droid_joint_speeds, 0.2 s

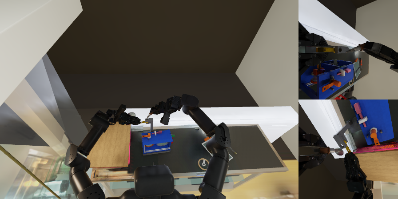R joints -99 -34 81 -68 10 -40 56, 610 -40 303, 38 52 -76, 11 80 60, 17. L joints -68 39 -56 -75 39 23 -63, 588 66 209, 11 -86 -49, -99 -12 -1, 14. Camera -85 24 1179, 68 -4 -73, -3 -100 2

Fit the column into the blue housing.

[-0.37, 0.23, 0.19, -0.52, 0.63, 0.25, 0.41, 1.00, 0.00, 0.00, 0.00, 0.00, 0.00, 0.00, 0.00, 1.00]
